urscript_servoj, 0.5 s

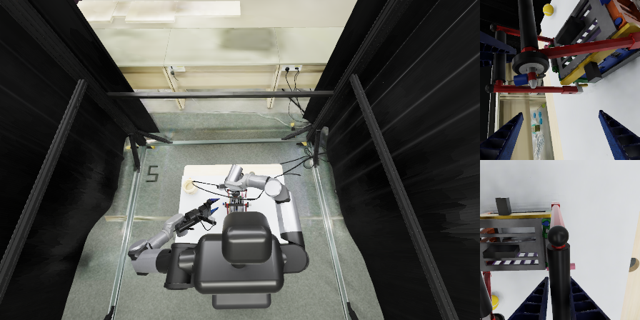R joints -97 -19 98 -66 84 -66 70, 387 3 180, -1 1 -100, 100 -2 -1, 23. L joints -6 59 -48 -97 -10 -18 118, 313 132 144, 47 -77 -43, -51 16 -84, 85. Camera 40 -1 1440, 42 -1 -91, -2 -100 1
servoj([-1.6886, -0.3348, 1.7067, -1.1577, 1.4617, -1.1547, 1.2226]) # right
rq_move(199) # right
servoj([-0.0970, 1.0283, -0.8323, -1.6937, -0.1753, -0.3108, 2.0634]) # left
rq_move(45) # left

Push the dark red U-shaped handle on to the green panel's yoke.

servoj([-1.7024, -0.3758, 1.7360, -1.3534, 1.5158, -1.1167, 1.3889]) # right
rq_move(201) # right
